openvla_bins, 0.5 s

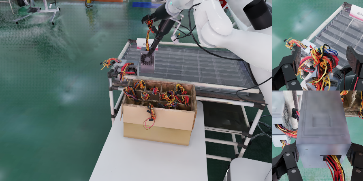R 82 -231 1313, -45 71 55, -16 54 -83, 65. L 69 -386 1200, -40 -5 92, 89 -26 37, 70. Camera 1028, 0 -81 -58

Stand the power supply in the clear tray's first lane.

130 121 144 128 128 128 62 133 126 114 128 128 128 187
